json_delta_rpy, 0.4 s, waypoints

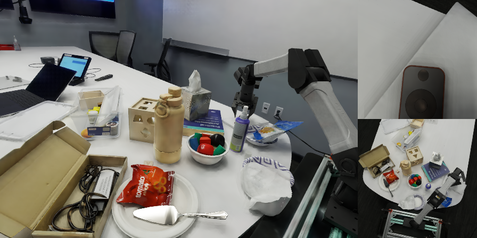R 456 -286 41, 15 -43 -89, -94 -35 1, 58. Camera 74 569 429, 62 -65 -44, -70 -71 7

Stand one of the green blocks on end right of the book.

{"arm": {"position": {"x": 2.4, "y": 90.9, "z": 56.1}, "rotation": {"roll": 5.7, "pitch": -6.5, "yaw": 28.7}, "grip": 0.47}}
